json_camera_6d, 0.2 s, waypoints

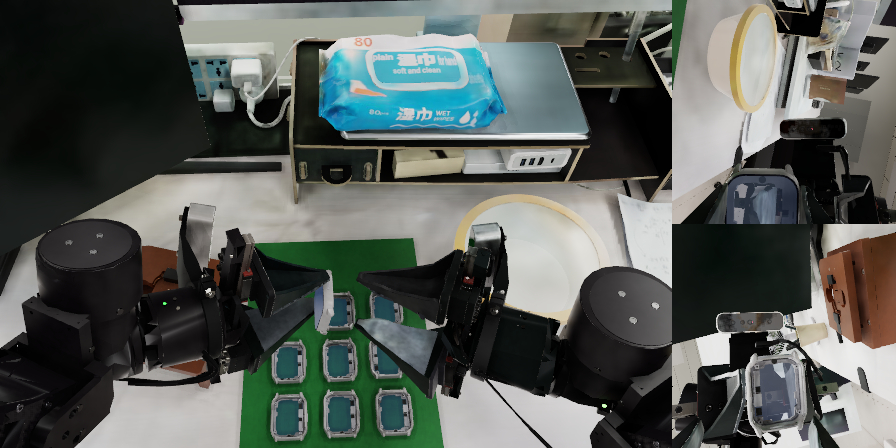R 28 68 476, -92 -24 31, 2 77 64, 51. L -21 62 494, 86 -15 49, 25 -71 -66, 36. Camera 604, 0 -60 -80
{"right": {"position": [0.028, 0.068, 0.476], "rotation": [0.387, -0.599, 0.701, 0.020, 0.765, 0.644], "gripper": 0.051}, "left": {"position": [-0.021, 0.062, 0.494], "rotation": [-0.442, -0.688, 0.576, 0.248, -0.711, -0.658], "gripper": 0.036}}

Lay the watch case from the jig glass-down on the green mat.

{"right": {"position": [0.022, 0.066, 0.475], "rotation": [0.390, -0.597, 0.701, 0.007, 0.763, 0.646], "gripper": 0.051}, "left": {"position": [-0.011, 0.057, 0.487], "rotation": [-0.446, -0.634, 0.632, 0.105, -0.738, -0.666], "gripper": 0.026}}
